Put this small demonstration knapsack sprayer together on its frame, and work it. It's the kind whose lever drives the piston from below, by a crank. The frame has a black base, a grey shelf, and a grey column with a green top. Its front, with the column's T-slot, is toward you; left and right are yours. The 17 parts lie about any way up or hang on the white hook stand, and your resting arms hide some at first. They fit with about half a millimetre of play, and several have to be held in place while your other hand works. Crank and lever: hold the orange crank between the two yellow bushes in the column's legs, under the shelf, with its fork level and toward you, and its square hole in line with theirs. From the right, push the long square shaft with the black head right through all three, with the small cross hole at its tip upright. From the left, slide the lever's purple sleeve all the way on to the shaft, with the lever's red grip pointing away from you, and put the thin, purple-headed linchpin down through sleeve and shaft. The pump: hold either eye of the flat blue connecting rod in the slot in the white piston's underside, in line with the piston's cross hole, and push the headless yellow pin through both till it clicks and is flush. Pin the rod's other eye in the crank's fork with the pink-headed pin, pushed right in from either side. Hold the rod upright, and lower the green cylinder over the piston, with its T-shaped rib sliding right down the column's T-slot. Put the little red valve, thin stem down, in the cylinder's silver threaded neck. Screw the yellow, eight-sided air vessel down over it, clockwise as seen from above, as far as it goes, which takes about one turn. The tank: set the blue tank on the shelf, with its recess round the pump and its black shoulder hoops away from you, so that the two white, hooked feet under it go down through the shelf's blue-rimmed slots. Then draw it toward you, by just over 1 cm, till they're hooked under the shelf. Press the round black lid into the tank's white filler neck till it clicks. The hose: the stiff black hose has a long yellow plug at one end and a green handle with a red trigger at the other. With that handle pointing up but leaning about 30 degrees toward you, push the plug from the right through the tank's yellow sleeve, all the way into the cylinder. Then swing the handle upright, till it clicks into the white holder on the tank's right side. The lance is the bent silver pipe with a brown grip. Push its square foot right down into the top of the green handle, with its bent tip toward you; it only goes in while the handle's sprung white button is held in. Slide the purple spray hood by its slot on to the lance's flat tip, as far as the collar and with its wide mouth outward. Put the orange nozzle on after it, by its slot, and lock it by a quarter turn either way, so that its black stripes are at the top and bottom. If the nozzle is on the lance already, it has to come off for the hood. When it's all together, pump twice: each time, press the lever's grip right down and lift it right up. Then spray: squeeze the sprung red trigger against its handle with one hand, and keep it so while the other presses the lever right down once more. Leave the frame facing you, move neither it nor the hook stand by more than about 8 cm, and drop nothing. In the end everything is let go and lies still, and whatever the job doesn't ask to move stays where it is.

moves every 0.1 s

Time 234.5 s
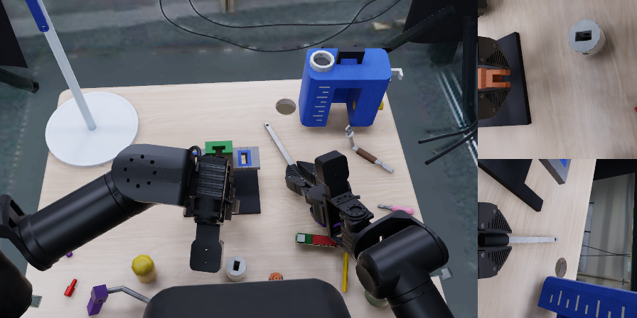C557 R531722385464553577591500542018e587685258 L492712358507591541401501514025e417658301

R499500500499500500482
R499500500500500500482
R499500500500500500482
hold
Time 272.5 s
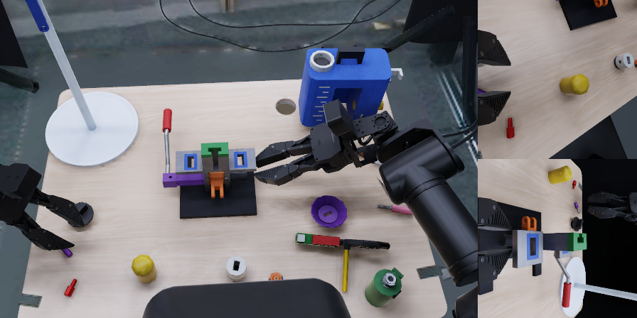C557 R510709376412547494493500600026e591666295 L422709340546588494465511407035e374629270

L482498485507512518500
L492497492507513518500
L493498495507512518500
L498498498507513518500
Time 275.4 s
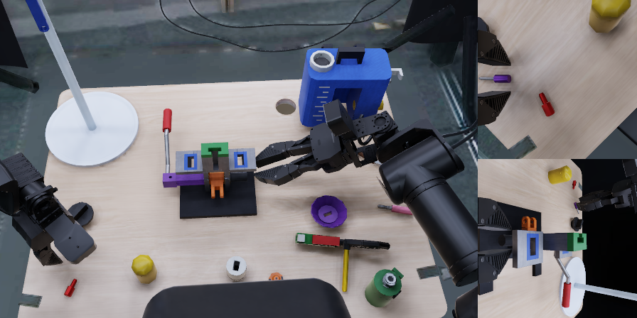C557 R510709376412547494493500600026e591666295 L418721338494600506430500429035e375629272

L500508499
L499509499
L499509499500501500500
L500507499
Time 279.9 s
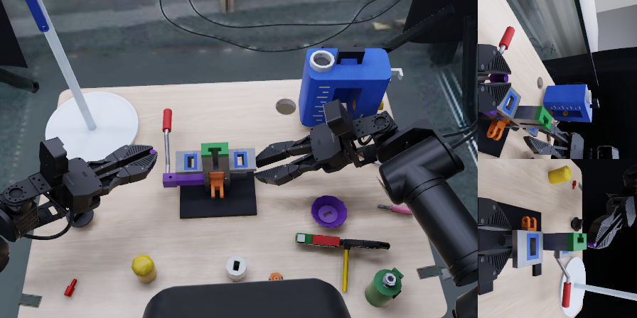C557 R510709376412547494493500600026e591666295 L460694376571527564566504425011e378644268

L521507498499487482490
L515516498499491487490e512528497
L508525498499495493490e513526498
L500516501499497498490
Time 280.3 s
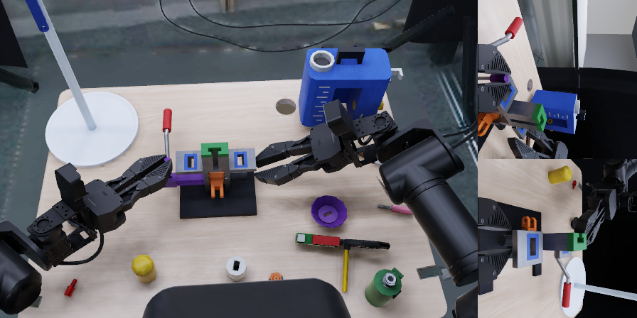C557 R510709376412547494493500600026e591666295 L465700375568517572573492433011e382653268

L499505501
L498498502
L498498502
L498498503
L499498503
L499497502
L499497502
L499497502
L499498502
L499498502
L499498502
L498498502
L498498502
L499498502
L499498502
L499498502
L499498502
L499498502
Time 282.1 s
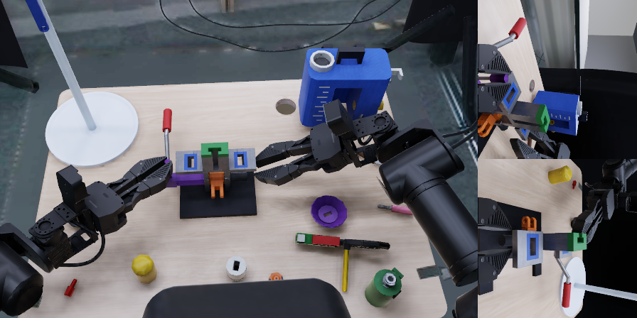C557 R510709376412547494493500600026e591666295 L465701375567517572574491433011e382654268

L499499502
hold
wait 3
L500502499
L500504499
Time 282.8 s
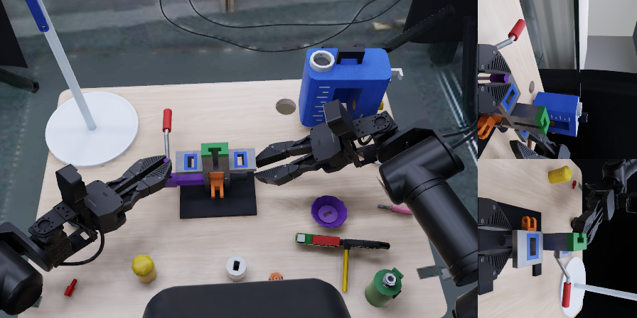C557 R510709376412547494493500600026e591666295 L465701376567517572574492433011e382654268

L500505499
L501507498
L501508497
L501510496
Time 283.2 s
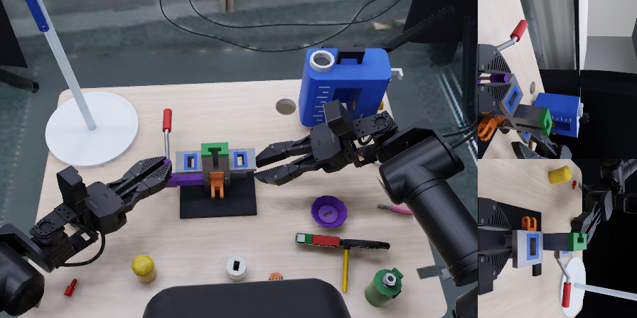C557 R510709376412547494493500600026e591666295 L465702376567517572574492433011e383655268

L501508497
L500509497
L500510497
L500511497
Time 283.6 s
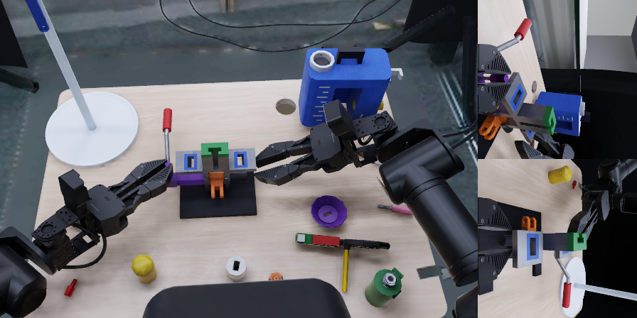C557 R510709376412547494493500600026e591666295 L465704376567517572574492433011e384656268

L499511498
L499509498
L499509498
L499509498
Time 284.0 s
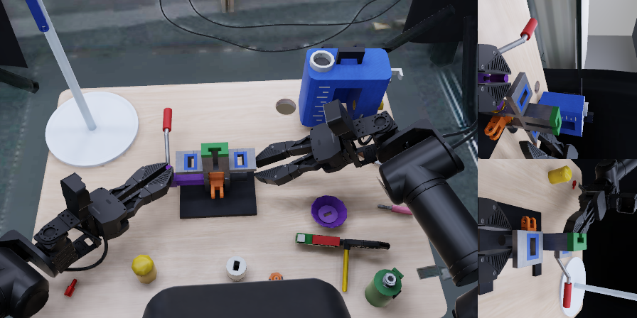C557 R510709376412547494493500600026e591666295 L465707375567517572574492433011e384657268

L499510498
L499510497
L499510497
L499509497
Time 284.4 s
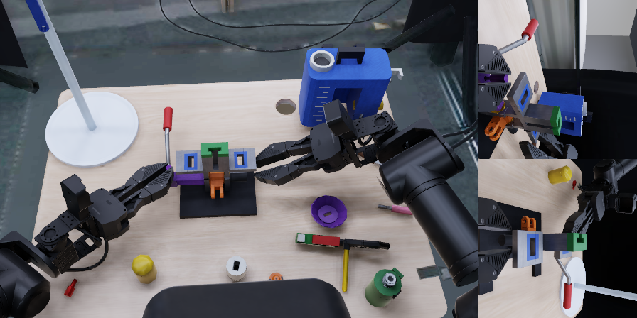C557 R510709376412547494493500600026e591666295 L465707376567516572574492433011e385658269

L499509497
L499509497
L499509497
L499509497
L499509497
L499509497
L499506497499499501490
L499504498500500501490
L499505498
L499505498501501501490
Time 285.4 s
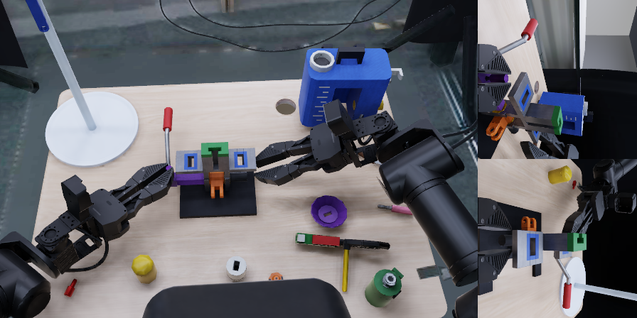C557 R510709376412547494493500600026e591666295 L465707375567515572574494433011e385659269

L499508498
L499510498
L498510497
L498507498
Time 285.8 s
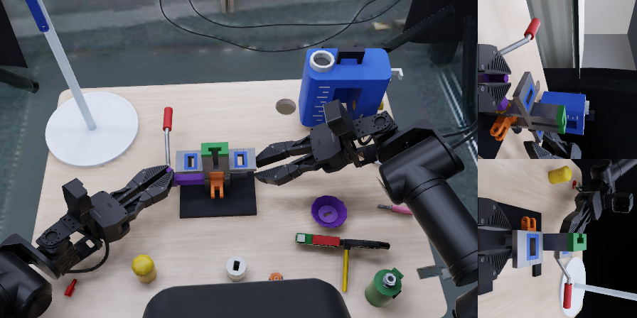C557 R510709376412547494493500600026e591666295 L465709375568515572573495432011e386660269

L499506498
L499505498
L499505498
L499505498
L499505498
L499505498
L499504498
L500502499
L500500500500500500490
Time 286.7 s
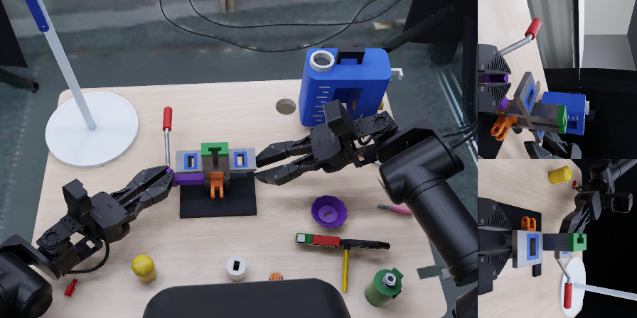C557 R510709376412547494493500600026e591666295 L465709375567515572574494432011e386660269

L500500500500500500514
L500500500500500500510
L500500500500500500508
hold
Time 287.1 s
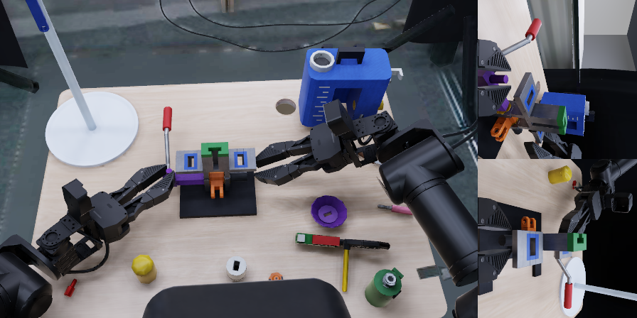C557 R510709376412547494493500600026e591666295 L465709375567515572574495433019e386660269

hold
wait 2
R515499497499502495510 L494499492
R530499494499503490510 L487498485
R539499492499504487508 L483497481
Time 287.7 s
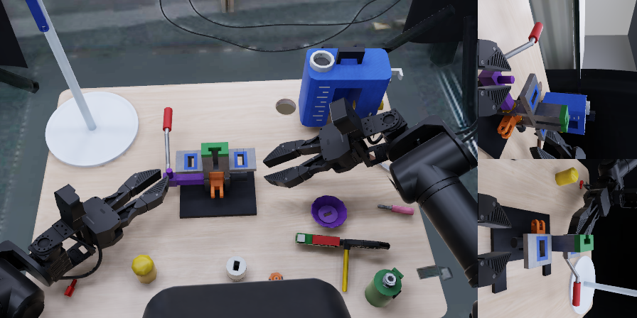C557 R517709375416555496497502600034e597664293 L461710371567515572574495433020e384658266

R524500494500502492500 L491497488
R523500494500502492500 L491484497499497500518
R530501492499503490500 L487473502498494500518
R538499492499504488500 L483466504499492500514
